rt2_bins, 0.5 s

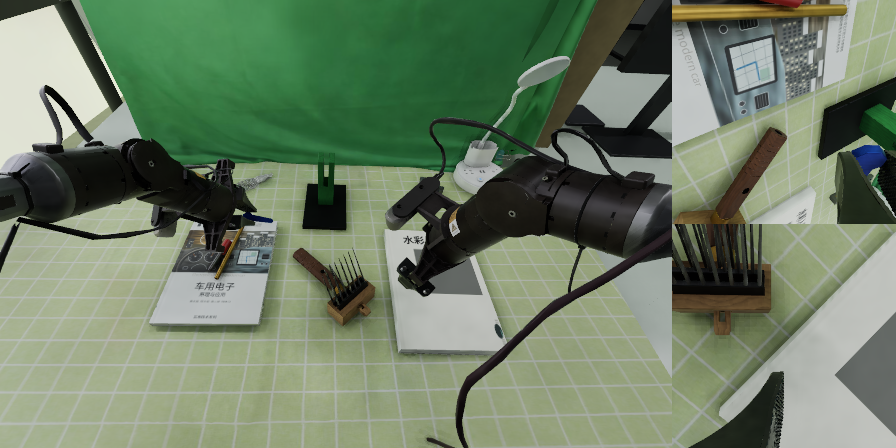R 298 -117 126, 32 12 -94, 70 -69 15, 98. L 377 186 130, 48 -32 -82, 86 -2 51, 18. Camera 13 38 515, 67 -2 -74, 1 -100 4

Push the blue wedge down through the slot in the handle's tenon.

0 128 128 128 128 128 128 2 120 109 131 171 90 78 255
